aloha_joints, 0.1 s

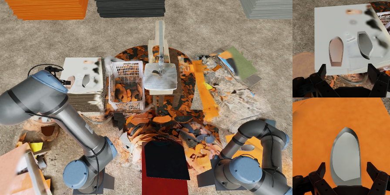R joints -128 -207 -98 56 63 54, 98 -789 -524, -4 -55 -83, -99 13 -4, 87. L joints -46 -120 -113 -14 64 45, 630 642 55, 56 -7 -83, -13 -99 0, 88. Camera -94 46 1073, 49 1 -87, -2 -100 -2
[-0.811, -2.089, -1.972, -0.244, 1.117, 0.780, 1.00, -2.239, -3.619, -1.704, 0.977, 1.103, 0.934, 0.99]

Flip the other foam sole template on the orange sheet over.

[-0.811, -2.089, -1.972, -0.244, 1.117, 0.780, 1.00, -2.234, -3.601, -1.734, 0.986, 1.102, 0.937, 1.00]
